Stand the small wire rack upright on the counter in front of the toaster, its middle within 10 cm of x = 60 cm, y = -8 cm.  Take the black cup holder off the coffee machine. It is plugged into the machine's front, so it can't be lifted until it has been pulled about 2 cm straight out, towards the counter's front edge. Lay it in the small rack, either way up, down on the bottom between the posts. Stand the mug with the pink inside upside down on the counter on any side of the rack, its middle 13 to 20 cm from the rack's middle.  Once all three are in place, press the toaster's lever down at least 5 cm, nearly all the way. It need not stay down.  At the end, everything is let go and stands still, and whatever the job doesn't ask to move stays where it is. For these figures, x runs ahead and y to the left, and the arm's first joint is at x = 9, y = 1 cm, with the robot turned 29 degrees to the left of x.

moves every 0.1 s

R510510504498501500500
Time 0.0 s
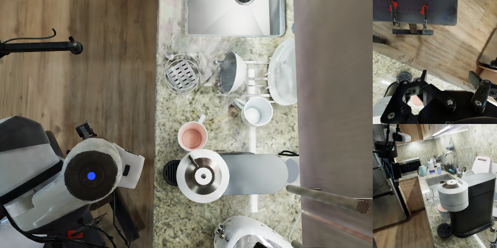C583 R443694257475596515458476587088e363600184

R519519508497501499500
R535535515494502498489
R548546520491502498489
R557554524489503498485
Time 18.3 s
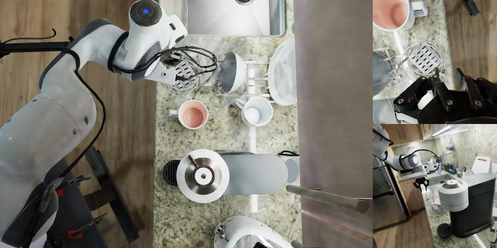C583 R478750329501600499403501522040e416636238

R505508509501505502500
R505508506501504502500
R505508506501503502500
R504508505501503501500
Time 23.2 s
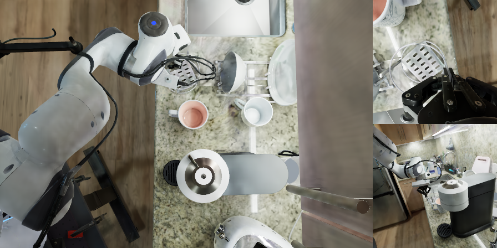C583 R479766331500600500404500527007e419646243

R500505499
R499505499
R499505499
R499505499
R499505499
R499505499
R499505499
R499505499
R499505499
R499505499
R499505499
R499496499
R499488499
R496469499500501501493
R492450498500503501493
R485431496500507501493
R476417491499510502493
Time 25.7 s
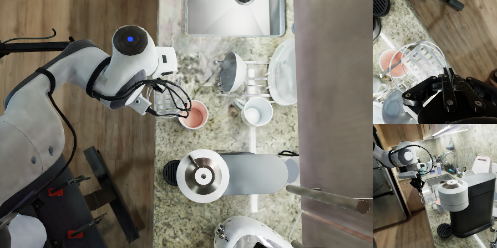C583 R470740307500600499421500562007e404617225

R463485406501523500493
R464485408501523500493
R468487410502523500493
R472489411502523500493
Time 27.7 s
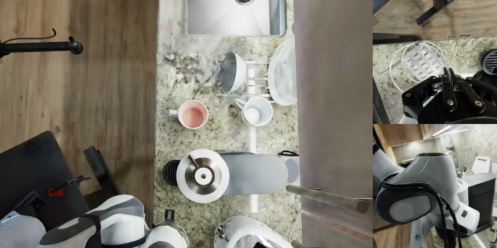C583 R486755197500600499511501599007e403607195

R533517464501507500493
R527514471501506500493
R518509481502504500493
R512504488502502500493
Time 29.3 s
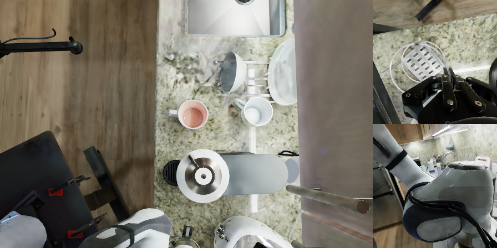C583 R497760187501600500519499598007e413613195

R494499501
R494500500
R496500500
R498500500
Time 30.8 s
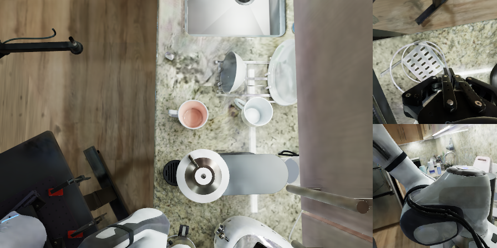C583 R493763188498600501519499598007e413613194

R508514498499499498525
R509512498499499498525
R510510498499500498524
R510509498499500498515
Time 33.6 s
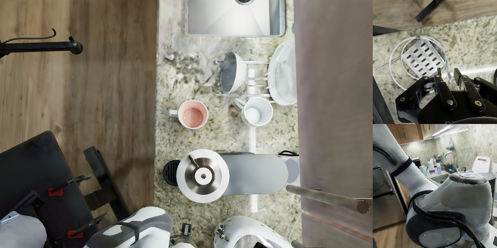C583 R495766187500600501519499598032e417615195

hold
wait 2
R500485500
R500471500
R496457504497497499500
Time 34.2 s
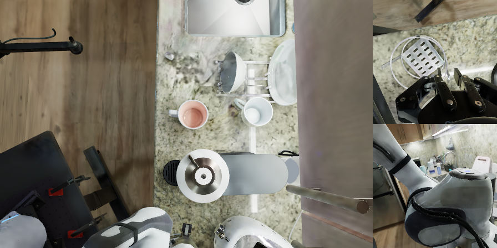C583 R496763188500600501518499598032e414614195

R492447507495494499500
R481459520488488498500
R472475531483483496500
R465491540479478495500
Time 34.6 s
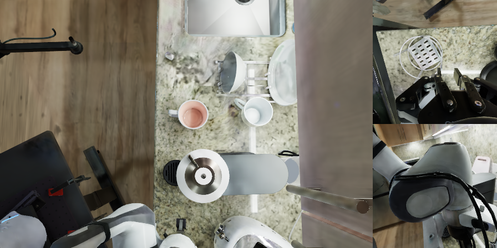C583 R492751193503599490504510599032e404608195

R463501545478476494500
R467504545479475493500
R471503543480475492500
R474503541480475492500
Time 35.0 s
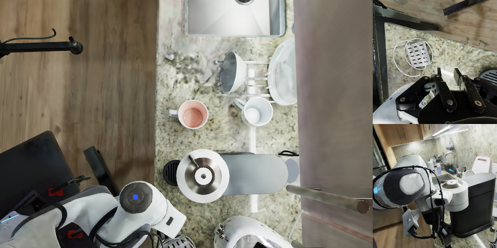C583 R481752207514594470478532592032e398605199

R476502538479475491500
R480502536479475490500
R483503536480475489500
R488507535481475488500
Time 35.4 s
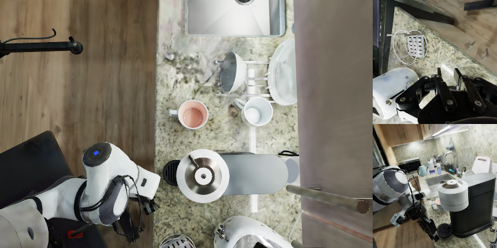C583 R473753219531585458458552575032e395605205

R491511534481474487500
R496516533482474486500
R499521532483473485500
R505526531485472484500
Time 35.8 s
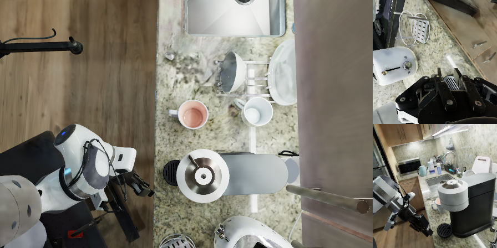C583 R469756228553573456448569551032e395608214

R509529530487472483500
R513533529489471482500
R516536530490471482500
R517536530492472483500
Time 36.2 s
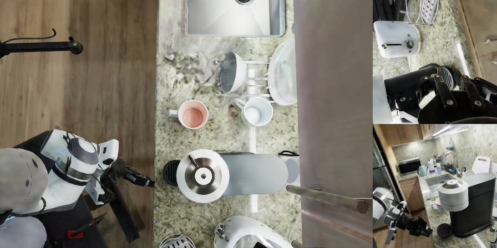C583 R470763234575557467449582526032e398615226

R517535530493474484500
R515532528494478486500
R513528525496481488500
R511523522498486492500
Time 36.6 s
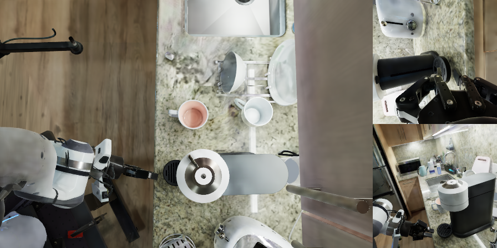C583 R473770239587545480456589510032e400624238

R509518518499489494500
R508513515500493496500
R506509513501495497500
R505508511501496498500
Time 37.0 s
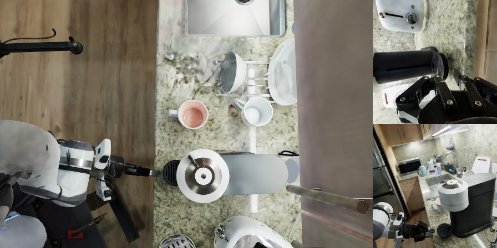C583 R474772240589542483458591506032e401627241

R504507511502496498500
R504507510502497498500
R504507509502497499500
R503507508
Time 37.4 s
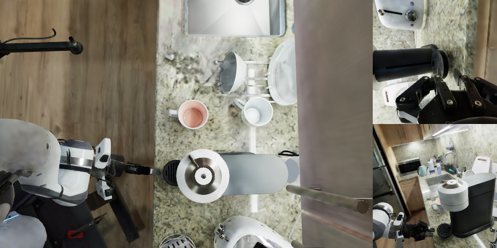C583 R474773242590542486459591506032e401628242

R502506505
R502503502
hold
R501499499
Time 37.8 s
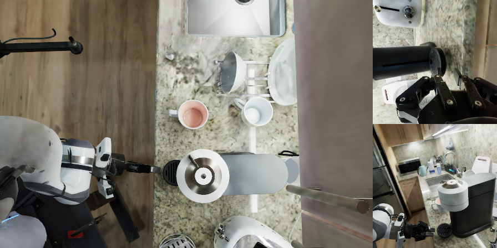C583 R474774243590541487459591506032e401630244

R501498498
R501498498
R500498499
R499498499
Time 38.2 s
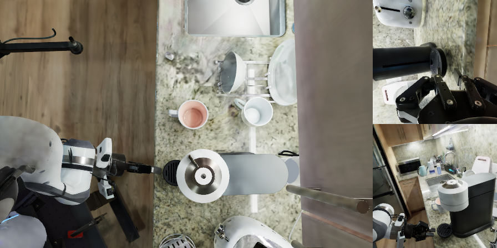C583 R475774243590541487459591506032e401630244

R499498500
R499498500
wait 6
R498500499
R498500498
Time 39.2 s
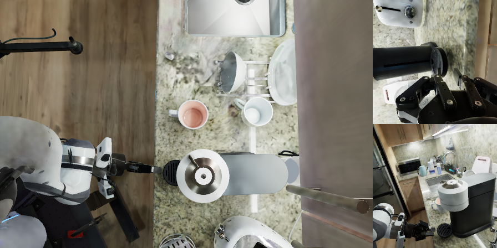C583 R475773243590541487459591507032e401630243

R498501499
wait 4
R504503499
R508505498
R512506497
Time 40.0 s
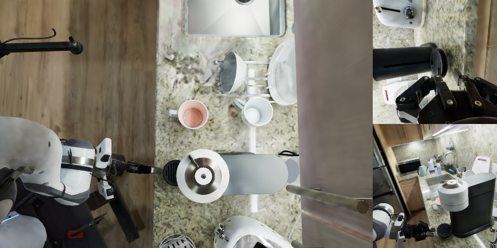C583 R475773243590541487459591506032e401629243

R515507496
R517507497
R518508498
R517508498
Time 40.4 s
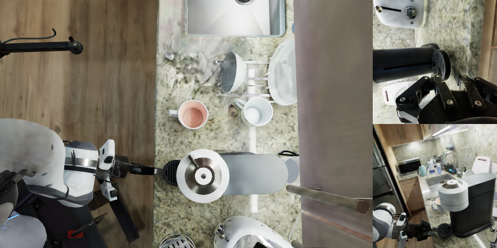C583 R478773242590541487459591506032e402629243

R517508499
R516509499
R516509499
R514509499
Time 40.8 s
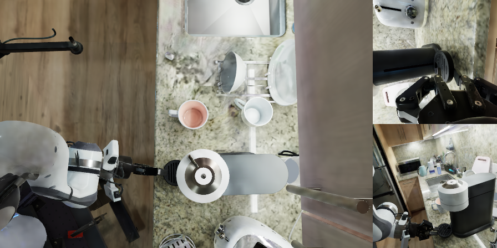C583 R480773241590542487459591507032e403629242

R511510499
R510509499
R510509499
R510509499
R510509499
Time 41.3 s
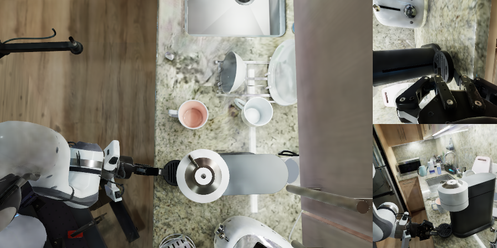C583 R481773241590542487459591507032e403630242

R509508499
R506506500
R502504501
R498501502499499500468
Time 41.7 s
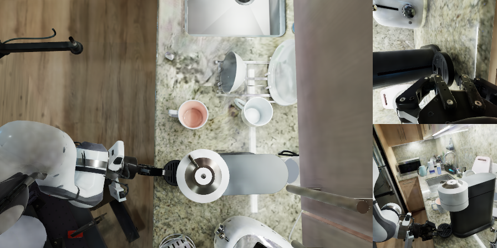C583 R484775241590541486459591507030e405632243

R497500502500499500468
R497498502500499500471
R497498502500500500476
R497498502500500500476
R497498502500500500476
R497498502
R497498502
R497498502
R497498502
R497498502
R497498502
R497498502
R497498502
R497498502
R497498502
R497498502
R497498502
R494498502500500499490
R491498502500500498490
R486497502499500496490
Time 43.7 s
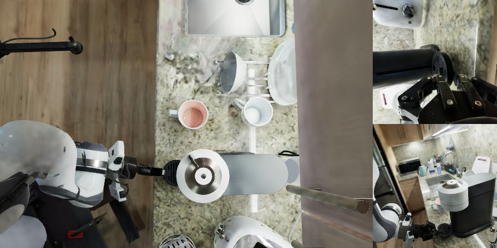C583 R484776241590542486459591506024e405632243

R481497502499500494490
R477498502499500493490
R472499502499499493490
R468499502500499494490
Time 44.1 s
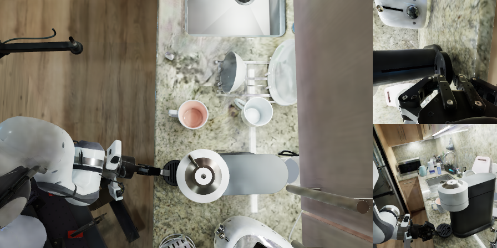C583 R482775241592536486464593505021e404634245

R465500502500499494490
R467499501500500494480
R473498497500501493482
R477498493500502493483
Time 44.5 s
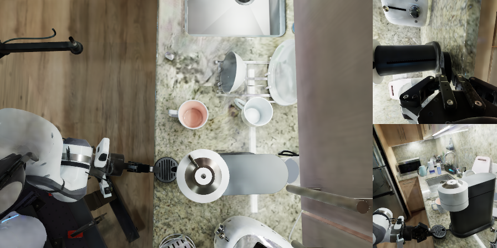C583 R474775243594532487468595503016e400635249

R479497491500502493483
R481483488501502494490
R484470485501502496490
R489455474502508499490
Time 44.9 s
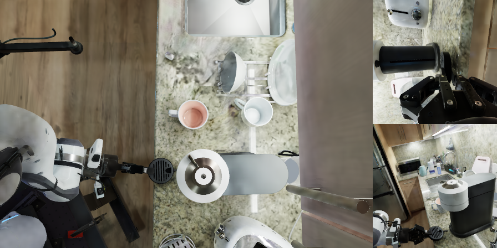C583 R470774242595530487470595502016e398635249

R493443464504514502490
R497435451505522507490
R499434440506528512490
R502437432508531515490
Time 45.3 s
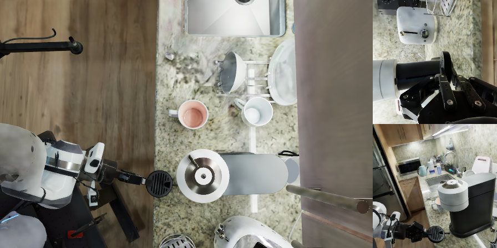C583 R470761231589535470467594511016e396621236

R503441429509533515490
R505450428510533515490
R506458430511533514490
R510469431512532513490
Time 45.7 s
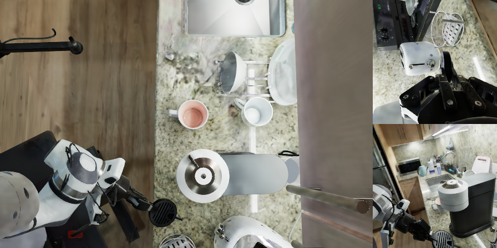C583 R475748211569550448461587531016e394608213

R514478432512533511490
R517485438512531509490
R520490445511529508490
R518494456509524507490
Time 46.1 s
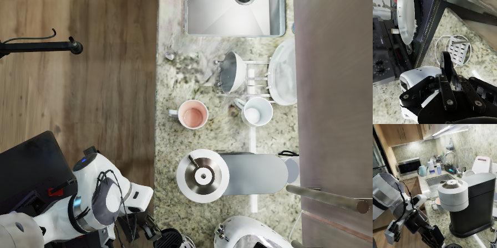C583 R481743192546562436465579551016e394604202

R516496464507520505490
R511499475505514504490
R507501483503511503490
R503503490502507502490
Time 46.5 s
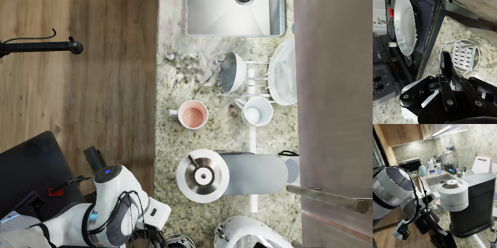C583 R485741184535566434470575559016e395604200

R501503494501505501490
R500503497501503501490
R499503497501503501490
R499502497501503501490
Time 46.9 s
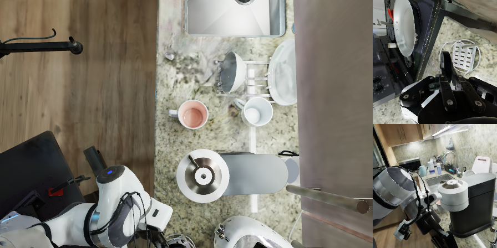C583 R485742184534567434470575560016e396605200

R499502496501503501490
R499502497
R500501498
hold
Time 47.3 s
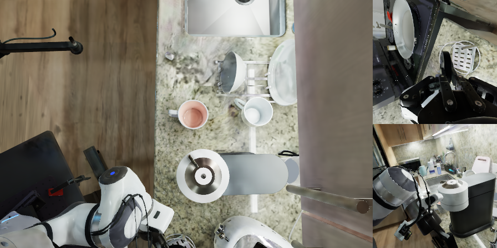C583 R485742183532567434471574561016e396605200

hold
hold
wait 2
R502511496
R503521492
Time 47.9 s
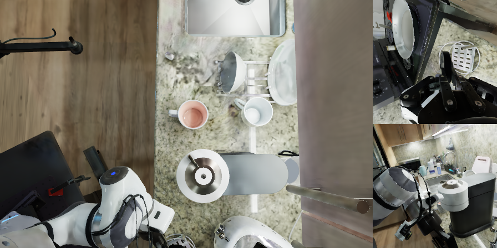C583 R485743183532568434470573561016e397605201

R506530488
R508534486
R509527489
R509524491
